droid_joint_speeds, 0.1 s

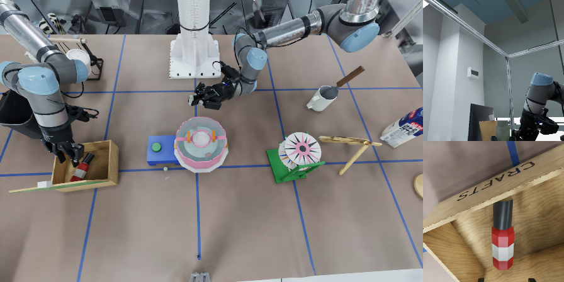R joints 48 -79 100 -69 95 -107, 592 -456 119, 44 -15 -89, 33 94 0, 50. L joints -15 -119 -93 -30 65 -181, 419 -13 219, 51 -79 33, -84 -54 -1, 16. Camera 852 -1 823, -41 6 -91, 6 100 4

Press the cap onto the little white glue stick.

[0.00, 0.00, 0.00, 0.00, 0.00, 0.00, 0.43, -0.01, 0.00, 0.00, 0.02, 0.03, -0.05, 1.00]
